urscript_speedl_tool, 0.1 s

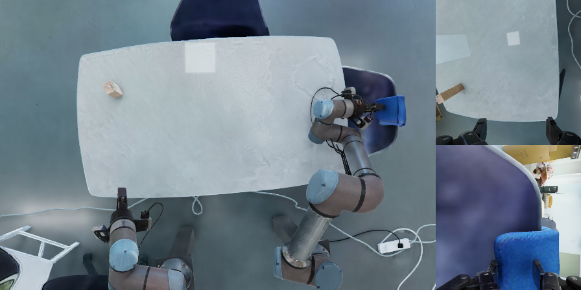R 714 1482 163, 93 38 4, 38 -93 4, 45. L -324 1232 -185, -27 88 40, -13 38 -92, 75. Camera 2284, 2 100 0, 100 -2 0

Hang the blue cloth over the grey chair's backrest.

speedl(in_tool([0.000, 0.000, 0.000, 0.00, 0.00, 0.00]), a=5) # right
rq_move(121) # right
speedl(in_tool([0.000, 0.000, 0.000, 0.00, 0.00, 0.00]), a=5) # left
rq_move(36) # left
